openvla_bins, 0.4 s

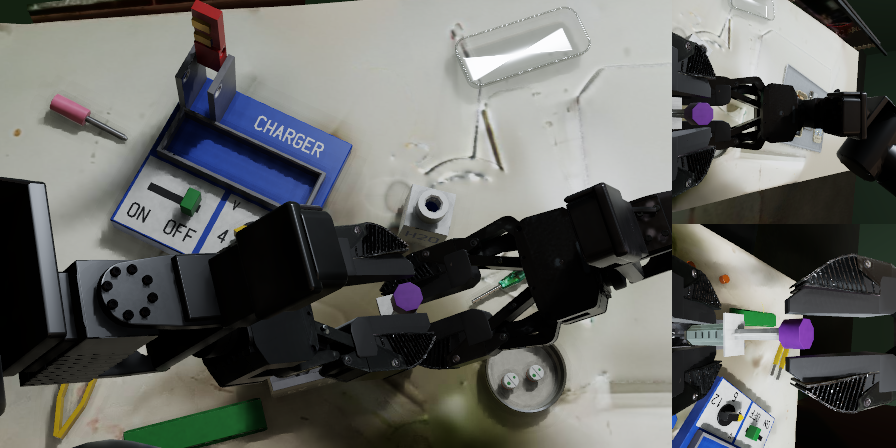R 52 79 764, -89 34 32, -26 -93 27, 20. L 50 51 672, 75 -2 66, 26 93 -27, 28. Camera 857, 8 -31 -95

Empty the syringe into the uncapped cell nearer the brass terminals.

128 128 129 128 128 128 21 127 130 129 128 128 128 92
